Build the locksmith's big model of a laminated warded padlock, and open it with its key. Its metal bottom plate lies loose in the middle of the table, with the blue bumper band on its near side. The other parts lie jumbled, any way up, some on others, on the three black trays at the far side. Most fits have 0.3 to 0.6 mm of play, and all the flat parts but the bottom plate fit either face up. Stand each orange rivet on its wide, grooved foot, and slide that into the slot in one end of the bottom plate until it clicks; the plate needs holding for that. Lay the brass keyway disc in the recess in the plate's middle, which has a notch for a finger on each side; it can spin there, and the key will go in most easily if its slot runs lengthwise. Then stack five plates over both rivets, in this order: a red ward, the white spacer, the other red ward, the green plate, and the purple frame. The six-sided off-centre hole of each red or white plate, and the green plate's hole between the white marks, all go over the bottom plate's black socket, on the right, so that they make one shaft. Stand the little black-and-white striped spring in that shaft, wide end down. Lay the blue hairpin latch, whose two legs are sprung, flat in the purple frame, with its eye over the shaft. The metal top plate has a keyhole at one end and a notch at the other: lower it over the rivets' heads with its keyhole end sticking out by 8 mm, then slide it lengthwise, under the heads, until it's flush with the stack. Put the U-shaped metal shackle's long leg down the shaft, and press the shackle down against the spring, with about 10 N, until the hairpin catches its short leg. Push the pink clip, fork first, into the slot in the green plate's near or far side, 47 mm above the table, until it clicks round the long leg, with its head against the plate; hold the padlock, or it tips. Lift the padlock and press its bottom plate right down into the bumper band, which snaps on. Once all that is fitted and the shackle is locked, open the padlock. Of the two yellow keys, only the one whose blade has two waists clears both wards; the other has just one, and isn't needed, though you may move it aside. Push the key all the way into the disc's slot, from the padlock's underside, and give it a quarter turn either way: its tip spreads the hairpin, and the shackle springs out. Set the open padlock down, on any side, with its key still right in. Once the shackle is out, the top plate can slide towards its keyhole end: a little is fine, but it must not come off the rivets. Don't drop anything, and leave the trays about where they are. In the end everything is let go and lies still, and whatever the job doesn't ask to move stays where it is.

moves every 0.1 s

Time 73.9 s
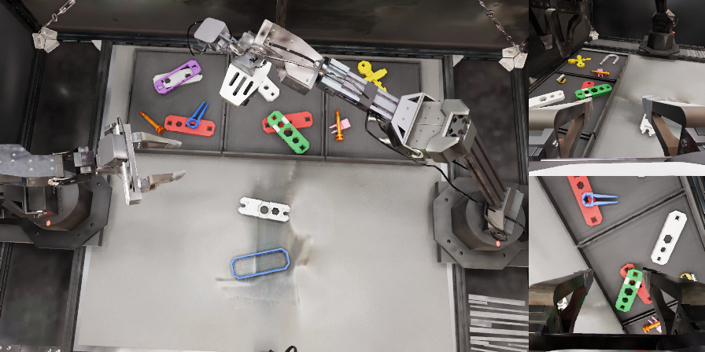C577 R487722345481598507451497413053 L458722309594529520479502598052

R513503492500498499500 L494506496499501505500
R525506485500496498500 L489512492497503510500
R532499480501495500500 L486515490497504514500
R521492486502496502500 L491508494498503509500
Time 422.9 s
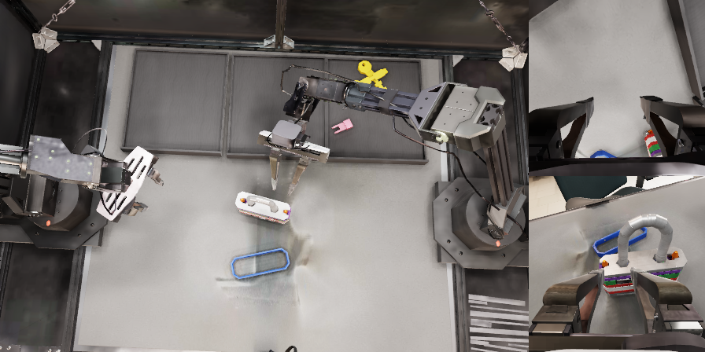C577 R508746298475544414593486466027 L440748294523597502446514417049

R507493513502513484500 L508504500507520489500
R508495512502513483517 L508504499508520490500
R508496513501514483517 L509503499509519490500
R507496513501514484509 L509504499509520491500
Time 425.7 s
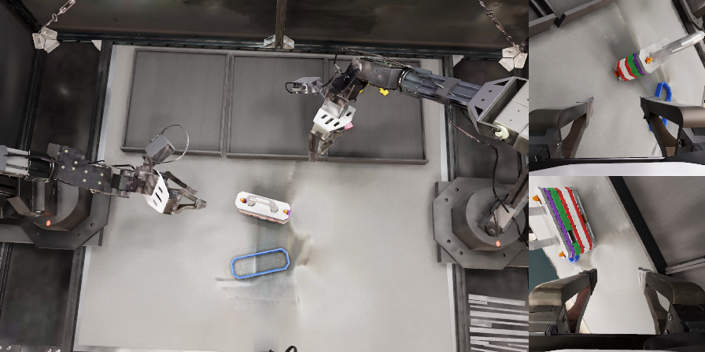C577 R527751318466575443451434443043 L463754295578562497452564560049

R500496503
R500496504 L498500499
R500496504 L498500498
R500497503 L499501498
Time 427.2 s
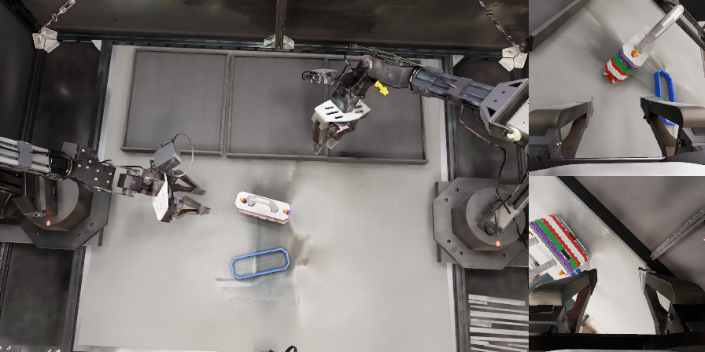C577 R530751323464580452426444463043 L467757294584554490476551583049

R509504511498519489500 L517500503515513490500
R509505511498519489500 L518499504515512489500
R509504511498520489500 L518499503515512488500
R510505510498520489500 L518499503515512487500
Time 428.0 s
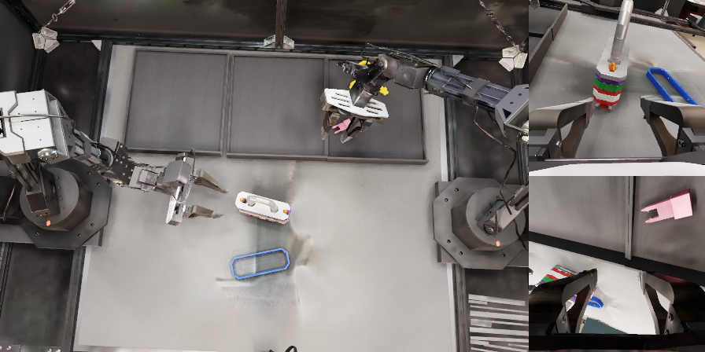C577 R536753330464586464407465510043 L477759294592533479516517597049

R510505510498520490500 L517499504514508484500
R510505511498521491500 L517498504514507483500
R509505511498521491500 L511497503509504489500
R510505511498521491500 L506496504503501494500
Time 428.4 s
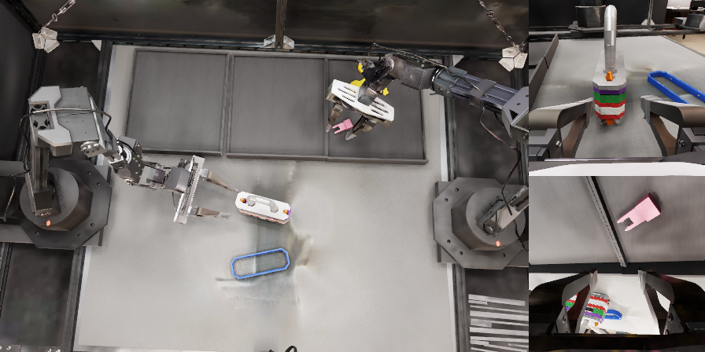C577 R540754333464588470410476536043 L482759294594522475525500597049

R510505510498521492500 L503497503
R511505510497521492500 L502497504
R511505512498521492500 L502497504
R511506511497522492500 L501498504
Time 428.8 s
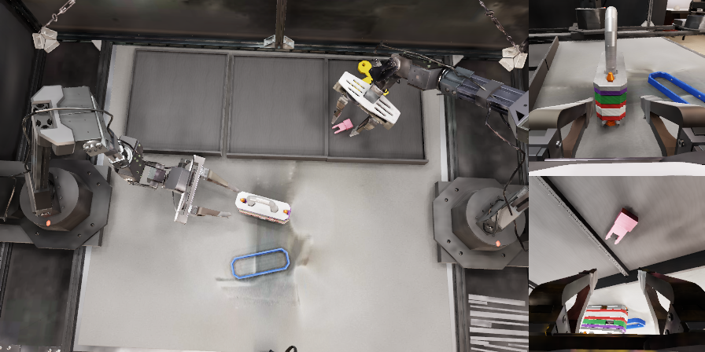C577 R543755337465591476422486560043 L482759294595521475525500597049

R510506511498522493500 L502497503
R510507511498521493500 L501498501
R510507511498521494500
R510507510497520494500
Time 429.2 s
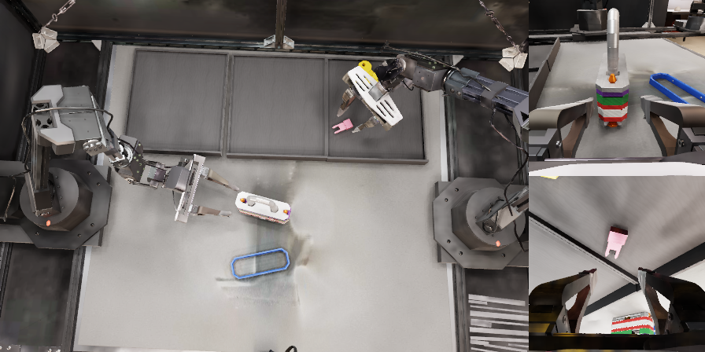C577 R546756341466592482440493580043 L482759294595520476525500597049

R508506507498514495500
R505508504499509496500
R505510503499508497500
R504511503498508497500
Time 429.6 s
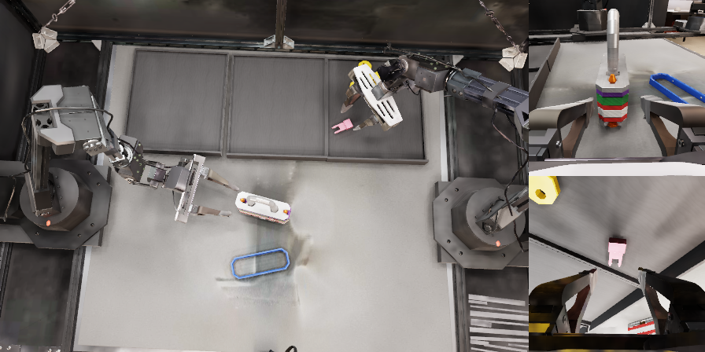C577 R548757343466593485451496587043 L482759294595520476525500597049

R505512502497508496500
R505513501497508496500
R504512501498505497500
R504511500498502497500
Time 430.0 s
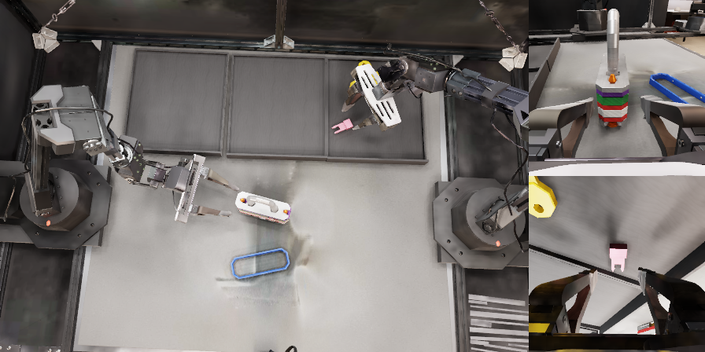C577 R548759344467593486457498590043 L482759294595520476525500597049

R503509499498501497500
R502508498
R502507498
R501507499
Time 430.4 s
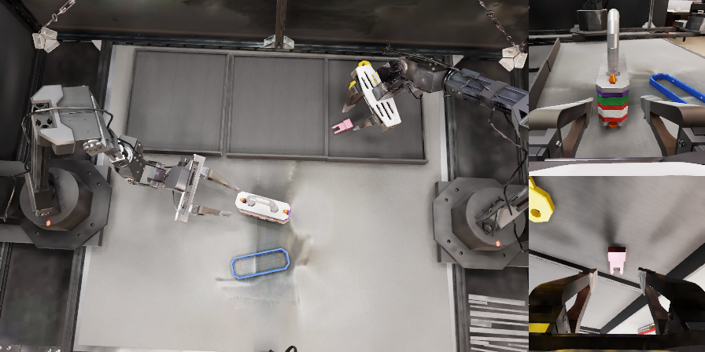C577 R549760343468594486458500591043 L482759294595520476525500597049

R501505499
R500503500
hold
hold
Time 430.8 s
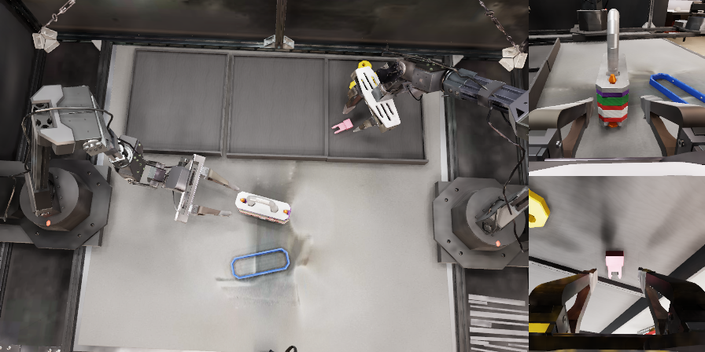C577 R549761343469594485458501591043 L482759294595520476525500597049

hold
R499498501
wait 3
R499505500
R500510500501501501500
R500512498
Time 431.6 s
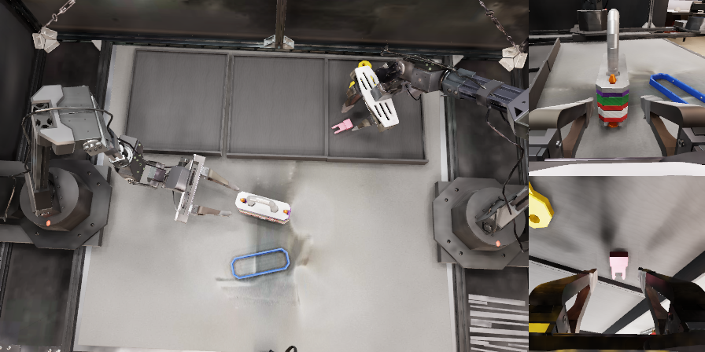C577 R548762344468594486459499591043 L482759294595520476525500597049

R502513497
R503512496
R503512496
R503510495
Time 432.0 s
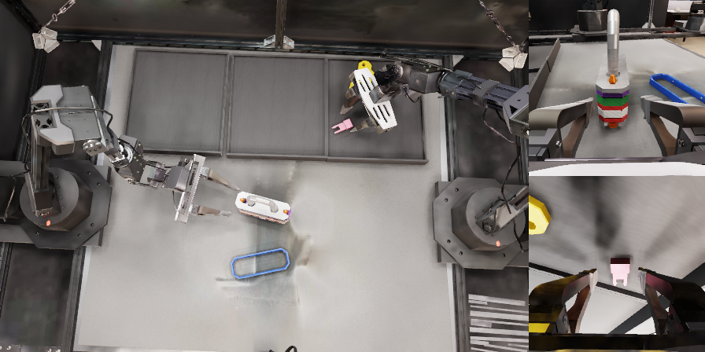C577 R548765344468594487459499591043 L482758294595520476525500597049

R503509496
R504509496
R504509496
R503507496
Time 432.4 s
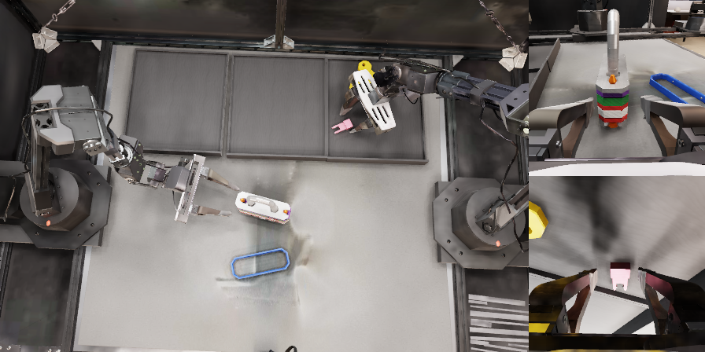C577 R548767344468594487459499591043 L482758294595520476525500597049

R503506495
R504505495
R504504495
R504504496
R504504496
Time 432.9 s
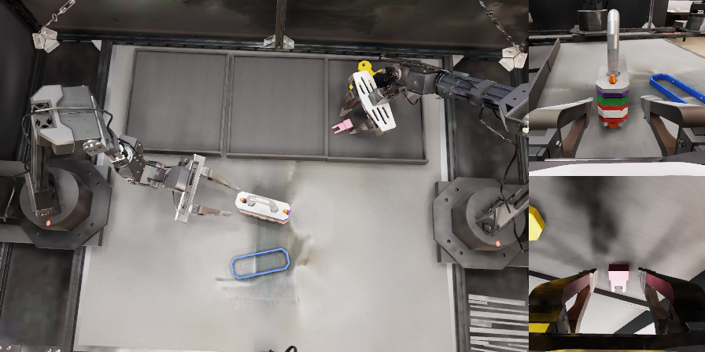C577 R548767344468594486459499591043 L482758294595520476525500597049

R502503497
R501501498
R502502498
R502501499
R501501499
R501501499
R501500499500500499460
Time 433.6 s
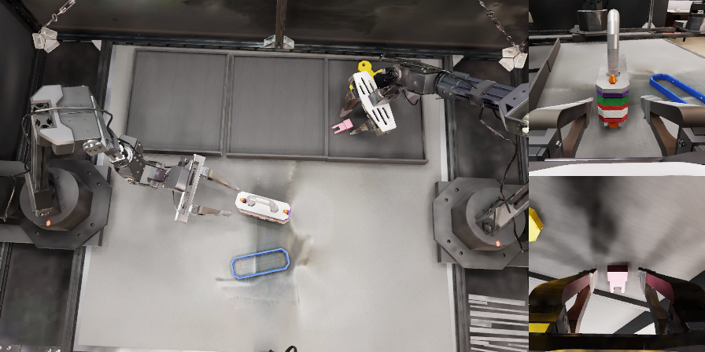C577 R549767343468594486459500591037 L482758294595520476525500597049

R501500499500500499460
R501500500500500500471
R501500500500500500480
R500501500500500500480
R500500500500500500480
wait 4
R501486499 L503500500
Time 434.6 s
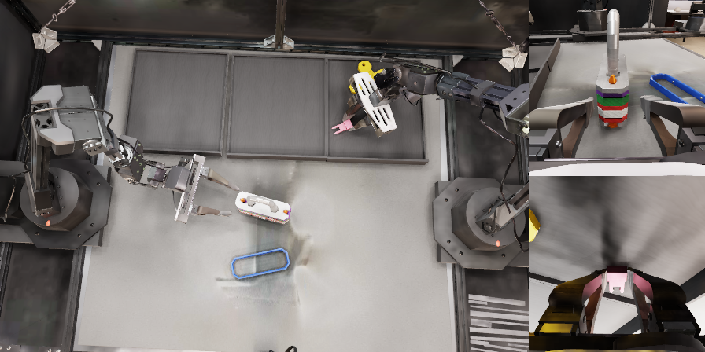C577 R549767343468594486459500591021 L482758294595520476525500597049

R500470500 L506500499
R499458501 L509500499
R497463504 L507501498
R497462504504496502490 L515503496
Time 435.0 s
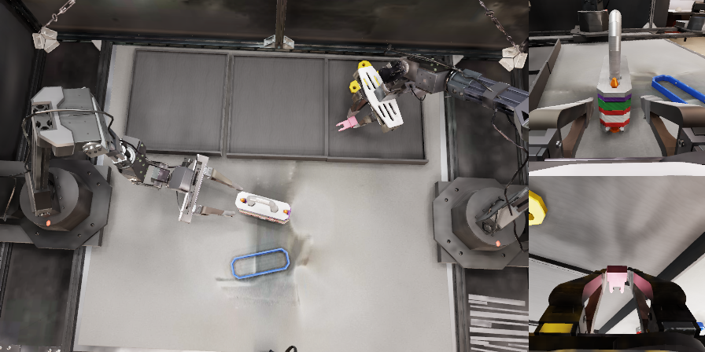C577 R550758342469594484458502591021 L485758295595519476524499597049

R496457505507492503490 L522505494
R496465504506493503490 L518506494
R495469503508489504490 L518506494
R496471503510484504490 L520507495
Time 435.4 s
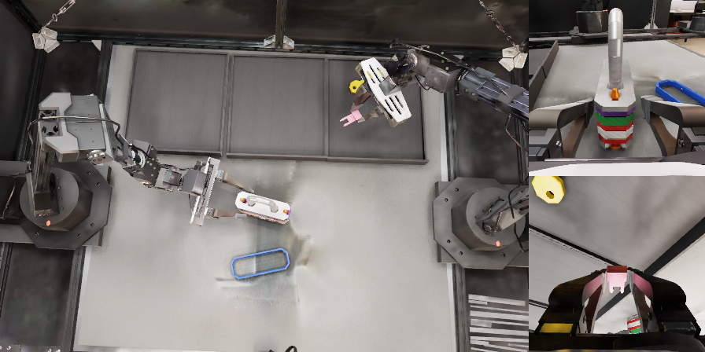C577 R550748342469594487449495586021 L491759293595519476525499597049

R494468502512480505490 L519507495
R494468502513479504490 L516506494
R492470498512479504490 L511504498
R491471496512479504490 L508504497
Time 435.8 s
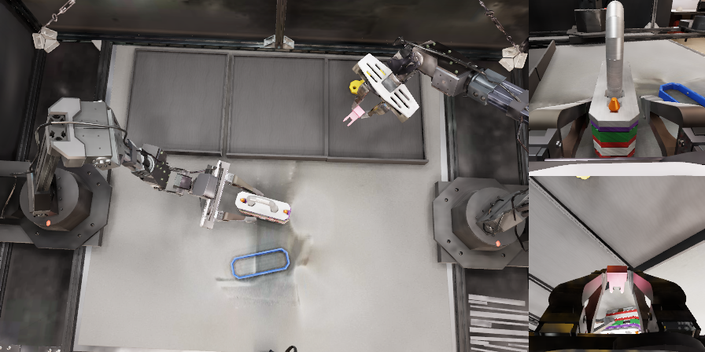C577 R549740341469595491429483569021 L496761292595519476525499597049

R489474493511478503490 L505503498
R488477490510478502490 L503502498
R487482488509478501490 L501502498
R486484487508477501490 L501502499
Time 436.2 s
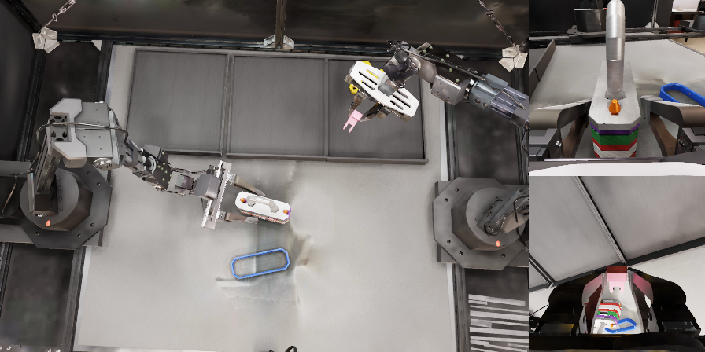C577 R546736336472596493414478545021 L497761291595520476525499597049

R485487486507477501490 L501502498500501501460
R485489486507477500490 L501502498500501501460
R485491486507477500490 L501502498500501501464
R485493485506477500490 L500501499500500500463
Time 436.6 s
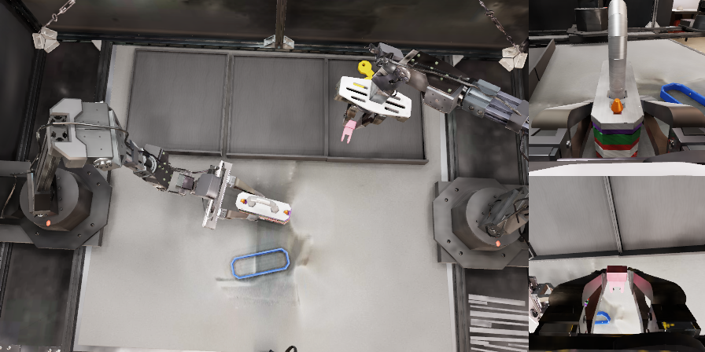C577 R543734331475597492404477518021 L497761291595520476525499597038

R485495485505477499490 L500501499500500500463
R485494485505477499490 L500501498
R485494485506476499490
R485494485506476499490
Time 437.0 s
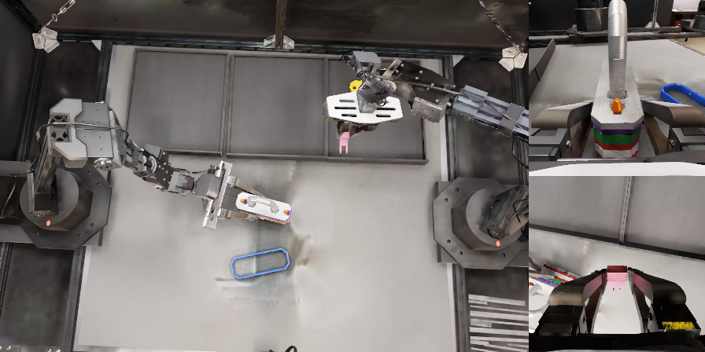C577 R539734325481598491403480489021 L497761291595520476525499597038

R485494485505477499490
R485495485505477499490 L499502499
R484494485505477500490 L500502499
R484495485505477500490 L500504499
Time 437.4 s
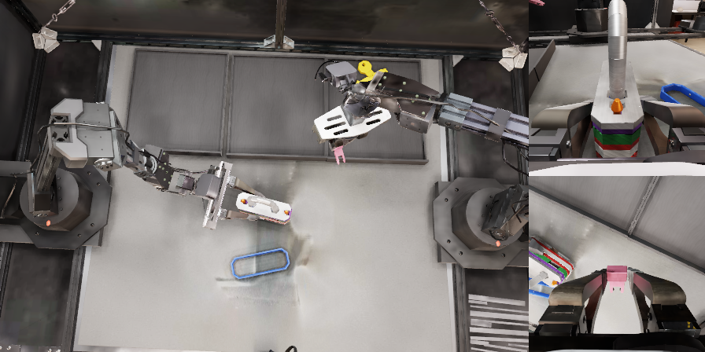C577 R535734319486599491410484461021 L497761291595519476524500597038

R484495484505477500490 L500503500
R484495484505477500490 L499504500
R484493485505478500490 L499503500
R486493487504481500490 L499503500
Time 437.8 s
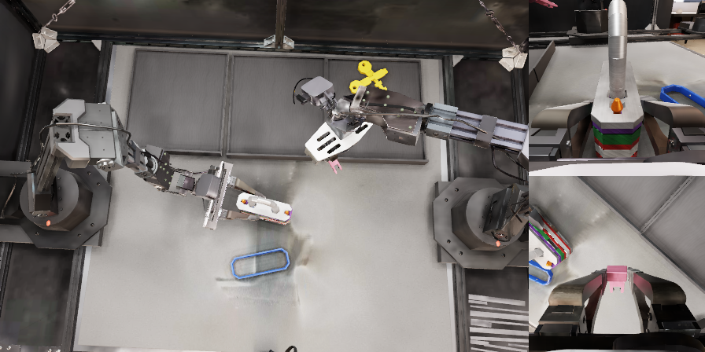C577 R531734313491599492423488437021 L497761291595518476525500597038

R488494490503485500490 L499504500
R491494494502491501490 L499503500
R491494495502493502490 L498503500
R491494495502492502490 L499503500
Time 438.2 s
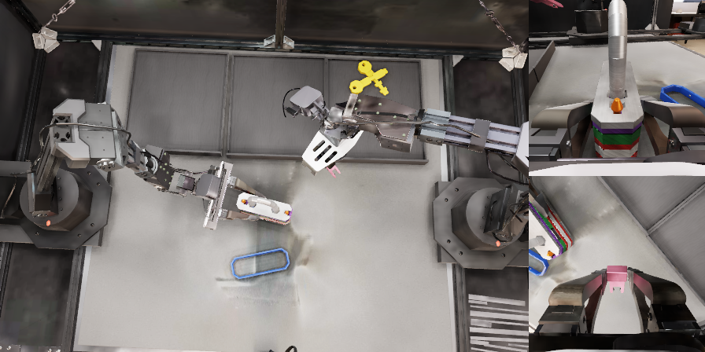C577 R530734311493600493431490428021 L497761291595518476525500597038

R490494494502490501490 L499503500
R491494493502490501490 L499503500
R490494492502490501490 L499504500
R492494496502494501490 L498503500
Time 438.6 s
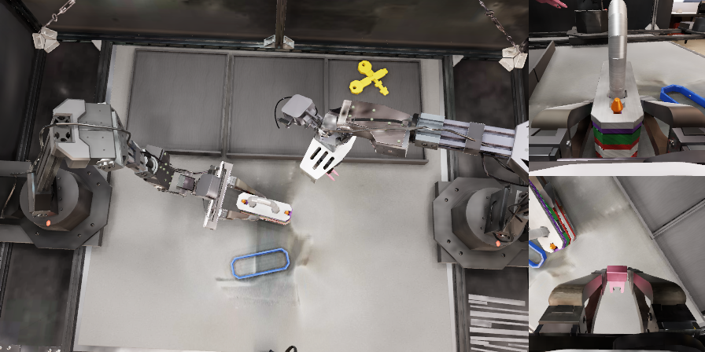C577 R528734308495600494440492421021 L497761291595518476525500597038

R493494498501497502490 L499503500
R494493500 L499503500
R494494500 L499504500
R494493500 L498503500
R495493500 L498503501
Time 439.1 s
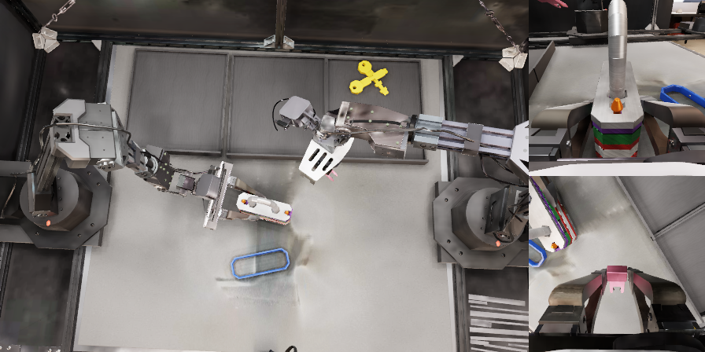C577 R528734308494600495441492420021 L497761291595518476525500597038

R496495500 L499504500
R497495499 L499503500
R498497500 L498503501
R499497499 L498503500
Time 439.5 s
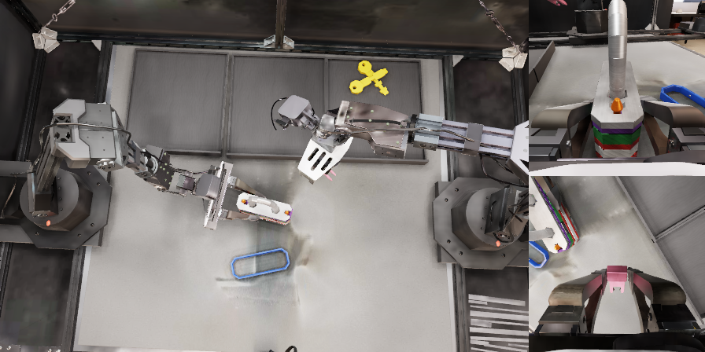C577 R527733308493600495441492420021 L497761291595518476525500597038

L498503500
L498504500
L499503500
L498504500
L498503500
R496500494502492499490 L498503500
R492501488503483498490 L499503500
R490502482504478497490 L499503500
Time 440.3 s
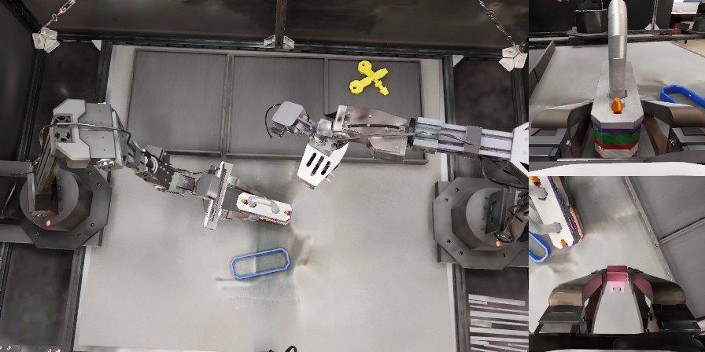C577 R525732306493600497452494413021 L497761291595518476525500597038

R490505482504477496490 L498503500
R490505482504477496490 L499502500
R490505483504478496490 L498504500
R490505483504478496490 L498503500
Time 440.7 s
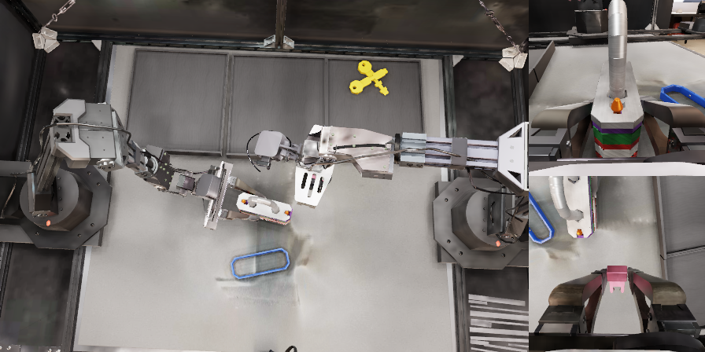C577 R521732299496600500479499402021 L497761291595518476525500597038

R490505482504478496490 L498503500
R489505482504478496490 L498503500
R489505481504478496490 L498503500
R489505482505478495490 L498503500
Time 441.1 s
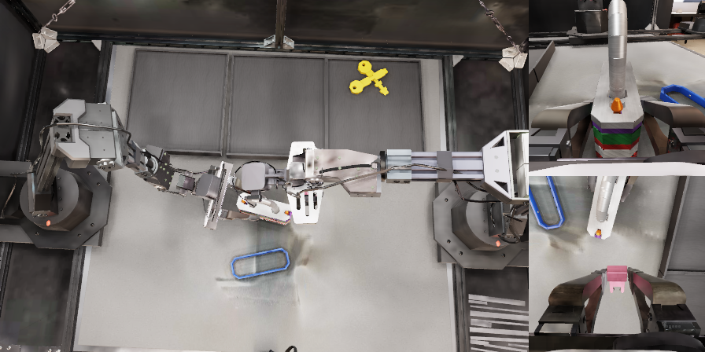C577 R516732293499600504507505400021 L497761291595518476525500597038

R489504483505478496490 L499503500
R489505481504477496490 L498503500
R489505481504478496490 L498503500
R489504481505478496490 L499503500
